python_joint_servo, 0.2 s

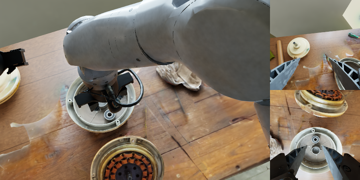R joints 46 -104 -69 -91 26 -39 23, 400 -14 152, 0 0 -100, -7 100 0, 44. L joints 6 -38 -13 -96 -135 51 58, 551 184 246, 52 -11 -84, -17 -98 3, 83. Camera 103 40 791, 43 -19 -88, -40 -91 0
right.servo_j([0.797, -1.808, -1.201, -1.583, 0.455, -0.677, 0.397])
right.gripper.move(0.044)
left.servo_j([0.104, -0.657, -0.225, -1.672, -2.355, 0.887, 1.013])
left.gripper.move(0.083)

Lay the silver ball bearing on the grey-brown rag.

right.servo_j([0.796, -1.812, -1.199, -1.584, 0.458, -0.675, 0.398])
